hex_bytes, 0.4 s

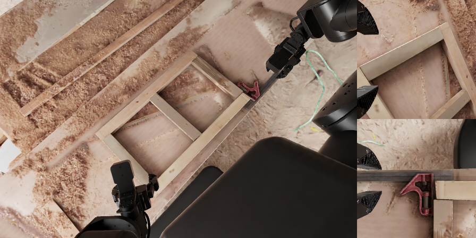R 376 835 489, -1 100 1, -73 -1 69, 35. L -137 818 71, -13 88 45, 96 0 28, 85. Camera 940, 0 94 33, 100 0 0

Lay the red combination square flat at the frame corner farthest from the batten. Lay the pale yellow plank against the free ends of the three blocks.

80B7F8813800800800A8A800800800800800800302
